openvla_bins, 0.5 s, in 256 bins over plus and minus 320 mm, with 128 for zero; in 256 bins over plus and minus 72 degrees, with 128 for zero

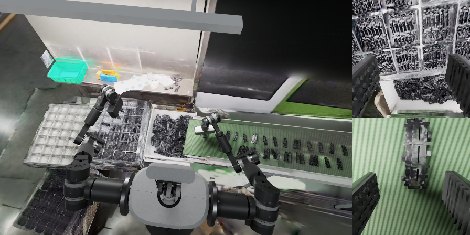R 214 122 1436, 12 33 94, 99 -13 -8, 50. L -406 -22 1378, 9 54 84, 20 -84 51, 55. Camera 1582, 2 -49 -87

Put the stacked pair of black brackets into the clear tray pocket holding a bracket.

129 129 129 128 129 128 156 128 128 128 128 128 128 174
